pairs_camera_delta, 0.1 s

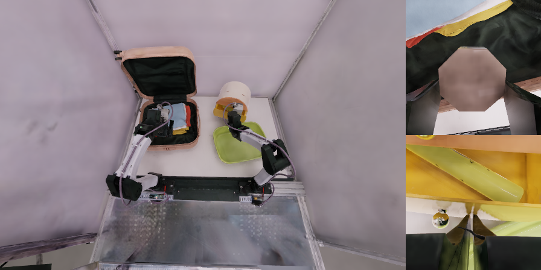R 211 -116 1019, 18 -58 80, 98 17 -10, 0. L -224 -21 892, 12 -16 98, 98 14 -10, 66. Camera 969, 0 -49 -87

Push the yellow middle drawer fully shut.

R: position x=-3 y=-33 z=-2 rotation rx=+2.4 ry=-0.5 rz=-2.1 | L: position x=+0 y=+0 z=+0 grip=-16
